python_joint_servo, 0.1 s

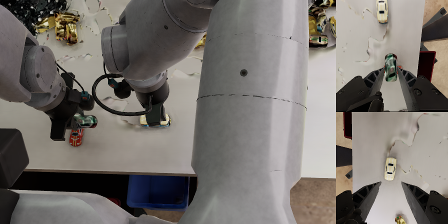R joints 14 -85 -55 -95 79 34 16, 339 -28 60, -1 0 -100, 99 12 -1, 46. L joints 149 98 -93 -115 -98 -2 -3, 306 155 72, 5 -2 -100, -100 0 -5, 29. Camera -3 -202 864, 38 18 -91, 7 -98 -16
right.servo_j([0.243, -1.478, -0.954, -1.661, 1.387, 0.588, 0.283])
right.gripper.move(0.046)
left.servo_j([2.601, 1.713, -1.617, -2.009, -1.715, -0.035, -0.053])
left.gripper.move(0.029)

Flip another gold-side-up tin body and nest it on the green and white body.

right.servo_j([0.367, -1.387, -1.095, -1.698, 1.135, 0.382, 0.445])
left.servo_j([2.582, 1.761, -1.770, -1.897, -1.801, 0.115, -0.178])
left.gripper.move(0.027)
